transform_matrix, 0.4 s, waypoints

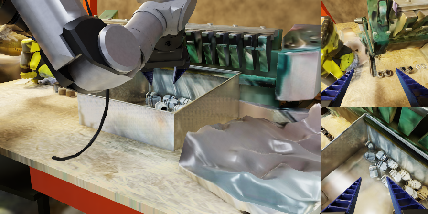R 458 -217 104, 50 43 -75, 69 -73 4, 60. L 442 226 175, 81 -11 -58, -14 -99 0, 103. Camera -369 -795 344, 78 55 -30, 58 -82 0
right matrix: 0.523 0.687 0.505 0.458 0.534 -0.725 0.434 -0.217 0.664 0.043 -0.746 0.104; gripper: 0.060
left matrix: 0.569 -0.136 0.811 0.442 -0.082 -0.991 -0.108 0.226 0.818 -0.005 -0.575 0.175; gripper: 0.103

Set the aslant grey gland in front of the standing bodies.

right matrix: 0.426 0.853 0.301 0.468 0.695 -0.522 0.494 -0.220 0.579 -0.001 -0.815 0.066; gripper: 0.041
